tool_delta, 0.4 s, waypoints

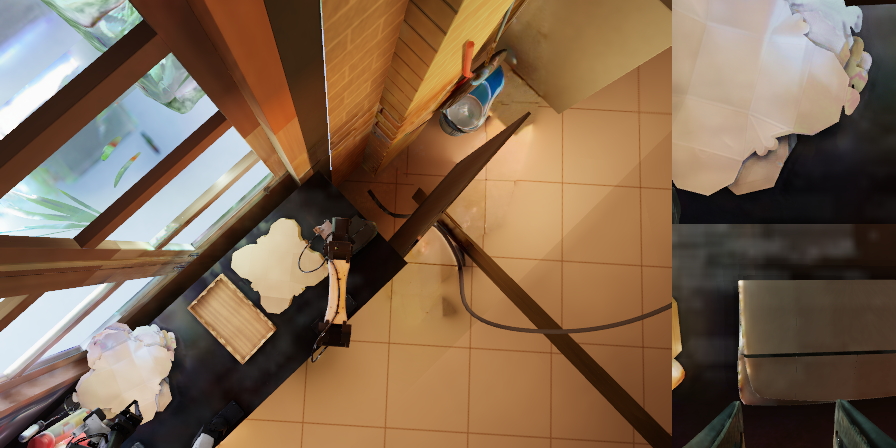R 12 1246 29, 0 99 11, 73 -8 67, 41. L -678 1089 -517, -28 90 33, 74 -2 67, 98. Camera 1382, 0 100 8, 100 0 0

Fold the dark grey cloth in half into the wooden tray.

R519474602504505503501 L500500500
